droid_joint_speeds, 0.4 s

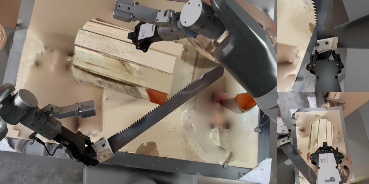R joints 54 26 -55 -91 12 54 55, 460 34 310, 15 59 -79, 98 -18 5, 0. L joints -23 64 64 -102 -39 37 -62, 158 146 150, -41 -67 -62, -70 -19 68, 61. Camera 152 11 1132, 19 0 -98, 3 -100 0

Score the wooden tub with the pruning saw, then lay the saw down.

[0.04, 0.03, -0.06, 0.00, 0.10, -0.01, -0.07, 1.00, -0.09, -0.09, 0.22, 0.05, 0.74, -0.31, 0.27, 0.80]
